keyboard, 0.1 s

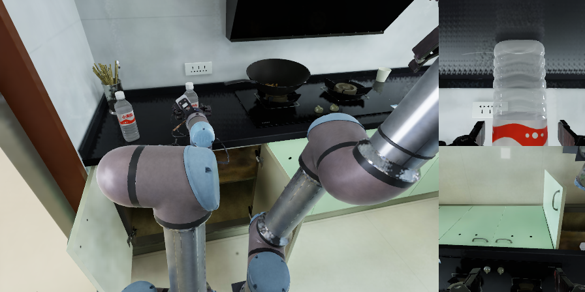R 462 169 507, 2 86 50, -98 11 -15, 88. L -125 479 900, -24 16 96, -97 0 -24, 87. Camera 583, 0 61 79, 100 0 0

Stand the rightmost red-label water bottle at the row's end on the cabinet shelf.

L> x41
